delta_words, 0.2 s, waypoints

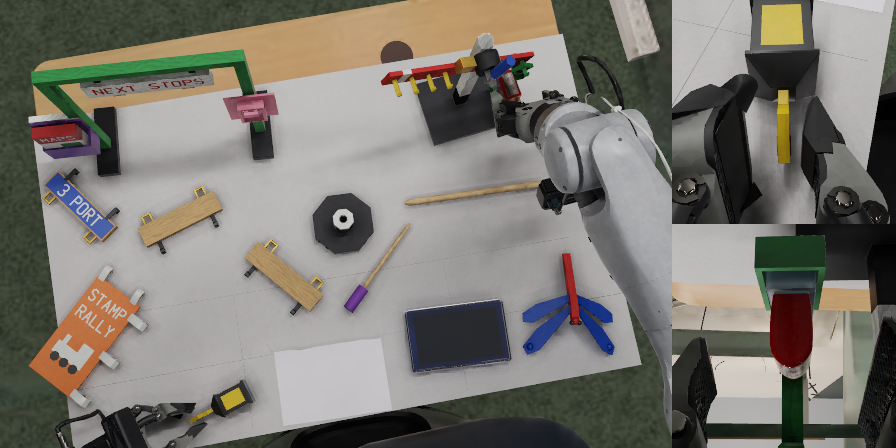R 250 1094 354, -14 86 49, -96 0 -27, 65. L -192 1159 -67, 86 26 45, 46 1 -89, 17. Camera 1186, 0 99 17, 100 0 0

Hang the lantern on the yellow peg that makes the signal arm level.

R right 0 open 1 L right 0 tipaway 0 close 17
